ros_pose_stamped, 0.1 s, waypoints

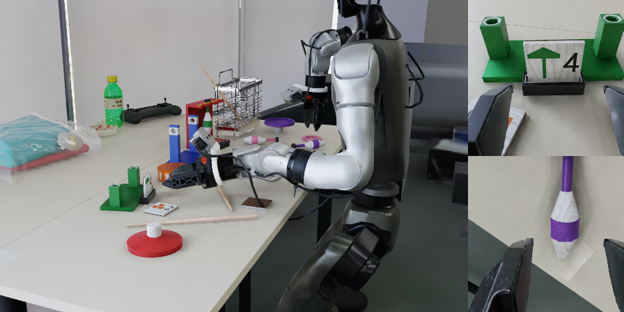R 167 -271 66, 3 2 -100, 67 -75 0, 44. L 339 220 47, 94 22 -25, 22 -97 -2, 57. Camera -159 1178 400, 34 -90 -27, -93 -35 0
right_pose: {position: {x: 0.1667, y: -0.2711, z: 0.0662}, orientation: {x: -0.934, y: -0.356, z: -0.016, w: 0.004}}
right_gripper: {position: 0.0440}
left_pose: {position: {x: 0.3387, y: 0.2204, z: 0.0467}, orientation: {x: -0.786, y: -0.082, z: -0.608, w: 0.079}}
left_gripper: {position: 0.0573}

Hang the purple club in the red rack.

right_pose: {position: {x: 0.1626, y: -0.2790, z: 0.0666}, orientation: {x: -0.938, y: -0.347, z: -0.010, w: -0.002}}
right_gripper: {position: 0.0439}
left_pose: {position: {x: 0.3381, y: 0.2196, z: 0.0474}, orientation: {x: -0.786, y: -0.080, z: -0.608, w: 0.080}}
left_gripper: {position: 0.0580}
